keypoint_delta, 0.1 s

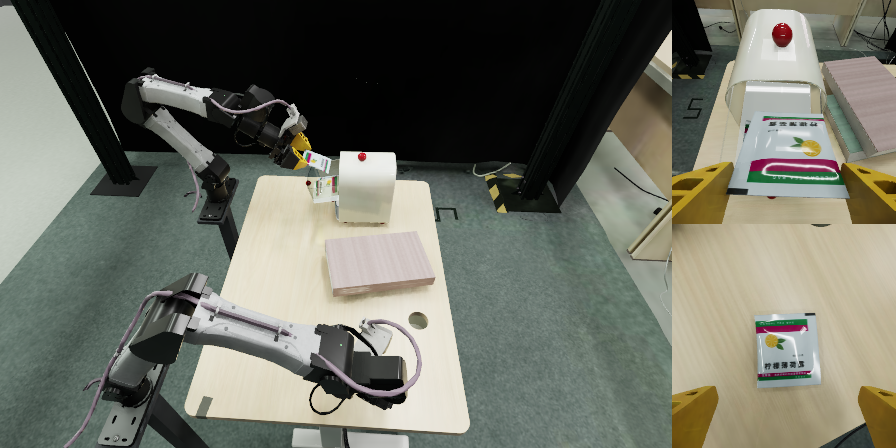R 59 760 313, 27 87 42, 87 -4 -49, 93. L -89 611 858, 84 54 -8, -7 -4 -100, 68. Camera 836, 0 72 70, 100 0 0

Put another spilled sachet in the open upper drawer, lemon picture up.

R508514495483495506494506507 L500509506504502514499494505
